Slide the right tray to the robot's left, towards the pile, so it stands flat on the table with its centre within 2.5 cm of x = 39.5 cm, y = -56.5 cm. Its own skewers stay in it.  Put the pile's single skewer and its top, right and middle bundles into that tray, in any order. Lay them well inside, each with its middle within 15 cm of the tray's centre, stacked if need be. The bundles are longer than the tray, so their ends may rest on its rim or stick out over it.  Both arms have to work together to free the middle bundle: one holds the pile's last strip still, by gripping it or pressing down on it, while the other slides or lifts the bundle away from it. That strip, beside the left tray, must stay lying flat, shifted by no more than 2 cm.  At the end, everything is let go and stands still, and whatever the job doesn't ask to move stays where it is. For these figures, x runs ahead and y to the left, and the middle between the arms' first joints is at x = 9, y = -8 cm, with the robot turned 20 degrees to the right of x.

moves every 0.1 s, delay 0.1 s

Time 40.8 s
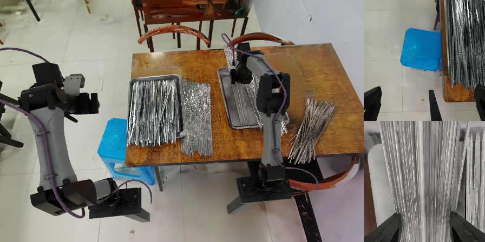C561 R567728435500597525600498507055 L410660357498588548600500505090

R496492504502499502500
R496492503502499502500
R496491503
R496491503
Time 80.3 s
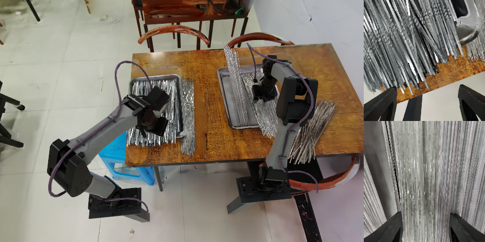C561 R589725402500600501600500504043 L468696351506597522594502467059

R499493502 L498493493
R499494502501500500490 L498493492
R499496502 L498493492
R499496502501500500516 L498493491
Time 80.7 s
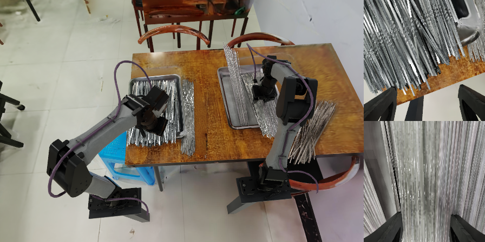C561 R589725402500600500600500504043 L468695352506597523594502466059

R499496502501500500516 L498493491
R499496502501500500515 L498493491
R499496500 L498493491
R499496500 L498493491
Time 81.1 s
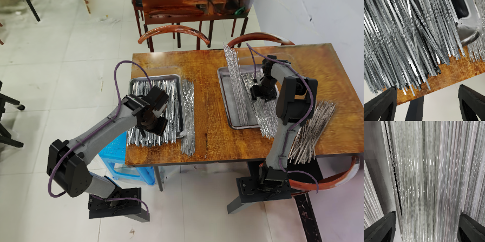C561 R589725402500600501600500504057 L468695352506597523594502466059

R499496500 L499494492
R499496500 L500497494
R499496500 L500501495
R499496500 L501503495497500500500
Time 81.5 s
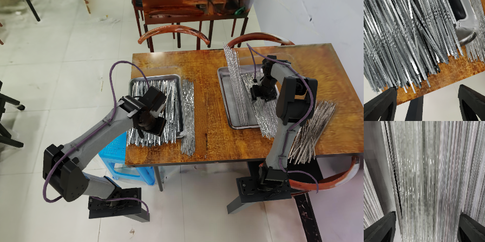C561 R589725402500600501600500504057 L467693351508596526594501466059

R499496500 L501503495497500499500
R499496500 L501502495
R499496500 L501503495497500500500
R499496500 L501502495
R499496500 L501502495
R499496500 L501502495
R500497501 L501502495
R500497502 L501502495
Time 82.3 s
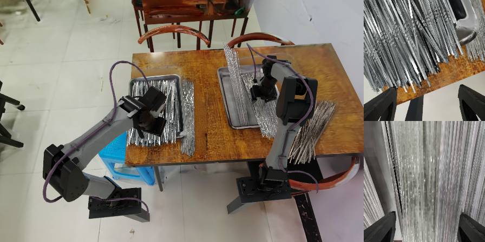C561 R589725402500600500600500504057 L467693351507596525594502466059

R500497503 L501502496
R500497503 L501502496
R499497503 L502502497
R500497503 L502502497
R500497503 L502502497
R500497503 L502502496
R500497503 L502502497
R500497503 L501502497
R500497503 L501502497
R499497503 L501502497
R499497503 L501502497
R500478503 L501502497
R500459502 L501502497
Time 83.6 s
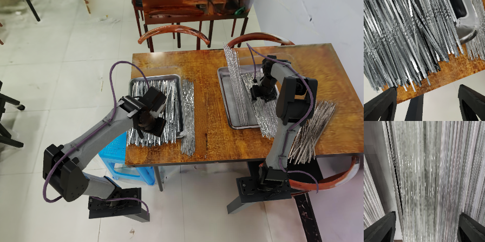C561 R589725402500600500600500504057 L467693350507597525594502466059

R500447500505500500500 L501502497
R499443495508499501500 L501501498
R499447488511499501500 L501501498
R499451489514498502500
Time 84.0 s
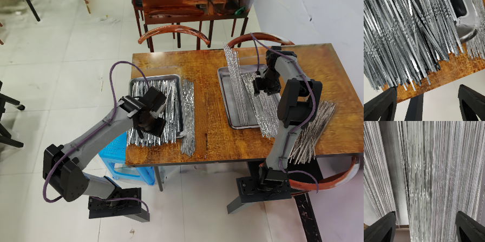C561 R589710404501600507600499504057 L467693350507597524594501466059

R498458489517498503500
R498464490518497504500
R498466494521497504500
R498465499522497504500
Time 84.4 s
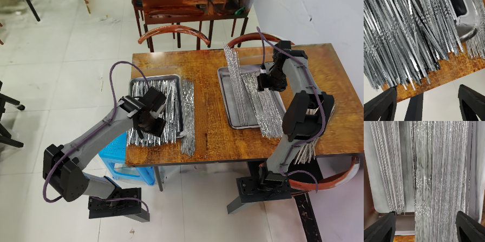C561 R588695399500597523600499506057 L467693350507597524594501466059

R500476503517498503500
R501487507511498502500
R501499507506499502500
R501505505503499502500
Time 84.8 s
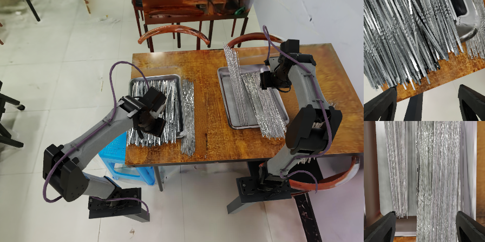C561 R587686398499593537600499508057 L467693350507597524594501467059

R501505504
R502504504
R502503504
R502503503
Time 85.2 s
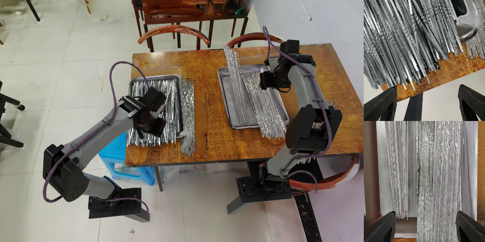C561 R587687398498593538600499508057 L467694350507597524594501467059

R502504503
R502504503
R502504503
R502503503
R502503503
R501502502
R501501502
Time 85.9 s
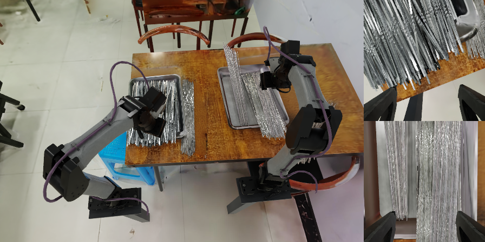C561 R587687398498592538600499508057 L467694350507597523594501467059

R501502502
R501501502
R501501502
R501501502
R501501502
R501501502
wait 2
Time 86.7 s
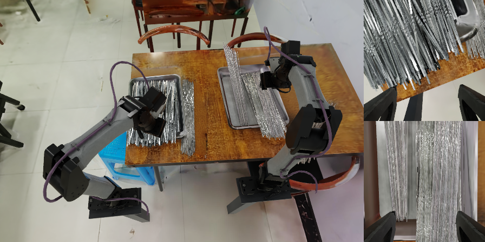C561 R588688399497592539600500508057 L467694350507597523594501467059

hold
hold
hold
hold
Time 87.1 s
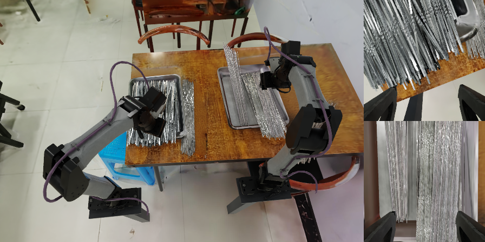C561 R588688399497592539600500508057 L467694350507597523594501467059

hold
hold
hold
hold
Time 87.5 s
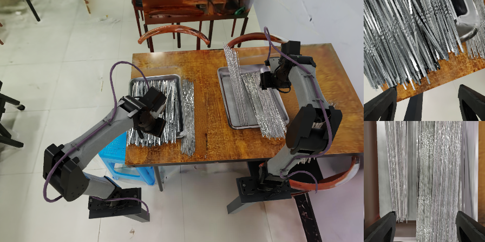C561 R588688399497592539600500508057 L467694350507597523594501467059

hold
hold
hold
hold
